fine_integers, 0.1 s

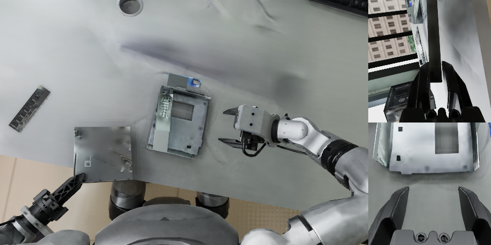R 223 -142 63, 15 73 -67, 98 -22 -2, 59. L 111 179 69, 68 -68 -29, -21 20 -96, 14. Camera 151 3 718, 12 -8 -99, -1 -100 7
22257,-14193,6332,-19381,-15366,-8512,5880,11064,17877,6897,-8506,20415,-15197,1400

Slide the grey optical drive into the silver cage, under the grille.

22259,-14212,6331,-19392,-15360,-8509,6000,11079,17879,6939,-8487,20403,-15223,0
